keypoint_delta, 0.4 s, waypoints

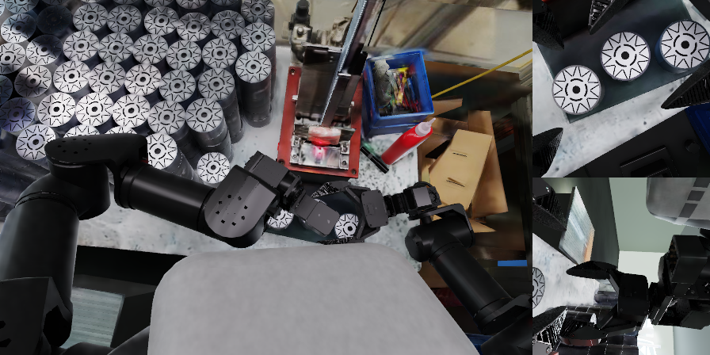R 96 719 102, -98 -3 -17, -17 -6 98, 92. L 27 769 135, 8 100 -5, -58 1 -82, 92. Camera 849, 0 96 27, 100 0 0

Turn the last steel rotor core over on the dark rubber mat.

done
